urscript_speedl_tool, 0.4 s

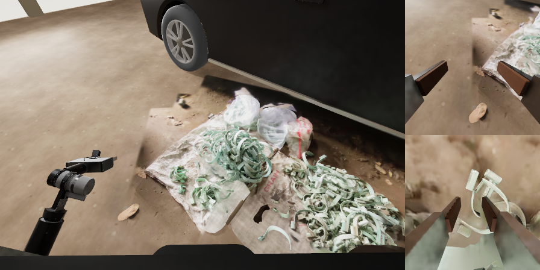R 961 992 111, 22 97 -15, -58 0 -81, 32. L -469 704 482, -1 69 72, 100 0 2, 74. Base. Camera 1038, -1 74 67, 100 1 0

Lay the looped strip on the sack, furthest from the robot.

speedl(in_tool([-0.011, 0.000, 0.041, 0.00, 0.00, 0.00]), a=5) # right
rq_move(146) # right
speedl(in_tool([0.000, 0.000, 0.000, 0.00, 0.00, 0.00]), a=5) # left
rq_move(0) # left
set_base([0.000, 0.000, 0.000])
